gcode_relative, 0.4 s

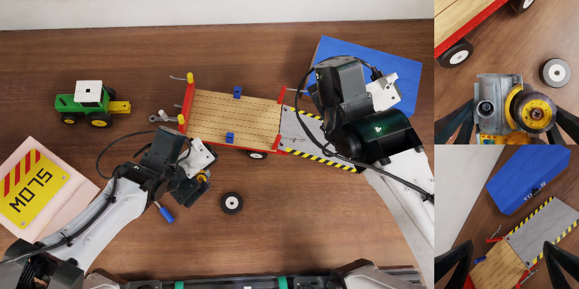R 346 -221 276, 64 -26 -73, -73 -50 -47, 80. L 258 70 77, 24 -41 -88, -79 -61 6, 72. Camera 23 28 898, 36 -2 -93, -4 -100 0

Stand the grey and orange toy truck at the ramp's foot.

T1 G91 G1 X17.2 Y-54.7 Z1.7 A11.3 B0.4 C-11.8 S79.5
T2 G91 G1 X-0.9 Y-38.6 Z12.7 A4.4 B-10.7 C-11.7 S67.6
